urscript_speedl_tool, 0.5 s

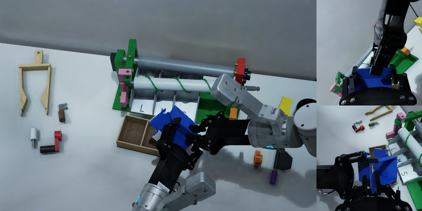R 75 859 418, -78 57 26, 37 8 93, 15. L 59 872 422, 43 1 90, 69 64 -34, 61. Camera 1043, 0 87 49, 100 0 0

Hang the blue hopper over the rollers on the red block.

speedl(in_tool([0.001, -0.001, 0.031, 0.00, 0.00, 0.00]), a=5) # right
rq_move(206) # right
speedl(in_tool([0.000, 0.000, 0.000, 0.00, 0.00, 0.00]), a=5) # left
rq_move(183) # left
